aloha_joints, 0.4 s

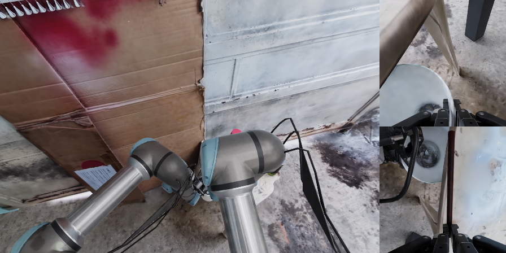R joints 107 -19 103 -161 -105 160, 444 -100 536, -12 -31 -94, 64 -75 17, 7. L joints 60 11 75 -175 -124 -81, 464 18 366, -29 -48 -83, -79 60 -8, 10. Camera 121 -12 1663, 56 11 -82, 11 -99 -6
[1.051, 0.189, 1.305, -3.059, -2.172, -1.416, 0.11, 1.870, -0.339, 1.802, -2.818, -1.835, 2.800, 0.08]

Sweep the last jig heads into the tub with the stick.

[1.051, 0.189, 1.305, -3.059, -2.172, -1.416, 0.00, 1.901, -0.361, 1.830, -2.851, -1.906, 2.847, 0.00]
